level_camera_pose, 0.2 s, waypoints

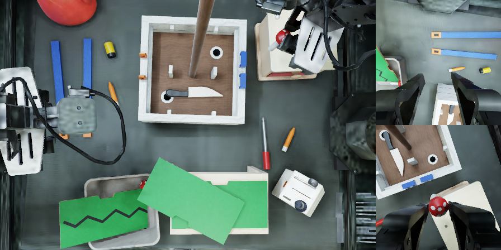R 189 481 171, -23 97 11, 37 -2 93, 28. L -233 492 17, 1 100 -1, -10 1 99, 42. Camera 701, 3 100 3, 100 -3 0
R547620293477597511537498593028 L442623254501600499490501599042

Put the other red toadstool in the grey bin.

R549618284472596507532502595017 L441623254500600499490501599042
